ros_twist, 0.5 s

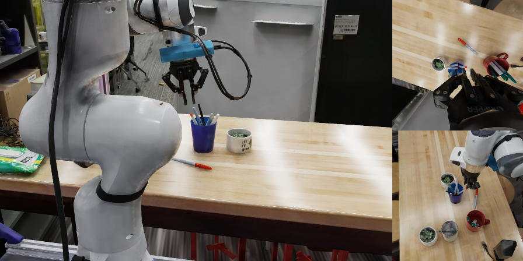R 526 -47 180, 5 -14 -99, -25 96 -15, 20. Camera -527 -234 529, 91 14 -38, 16 -99 0

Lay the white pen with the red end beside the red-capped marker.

twist: {linear: {x: 0.030, y: 0.026, z: 0.008}, angular: {x: -0.20, y: 0.18, z: -0.23}}
gripper: {position: 0.020}
